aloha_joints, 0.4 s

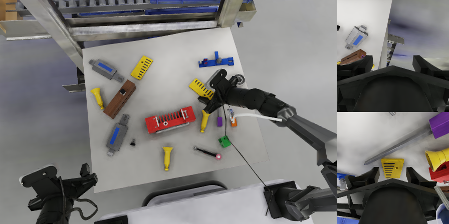R joints 16 105 -60 44 19 -57, 408 -114 21, 49 39 -78, -61 79 1, 58. L joints 10 46 -42 1 56 -3, 205 340 146, 56 11 -82, -21 98 -1, 74. Camera 161 84 750, 27 -6 -96, -19 -98 1
[0.177, 0.811, -0.734, 0.019, 0.979, -0.046, 0.87, 0.286, 1.825, -1.052, 0.764, 0.328, -0.999, 0.69]

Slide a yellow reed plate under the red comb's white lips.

[0.177, 0.811, -0.734, 0.019, 0.979, -0.046, 0.87, 0.285, 1.839, -1.054, 0.761, 0.329, -0.999, 0.69]
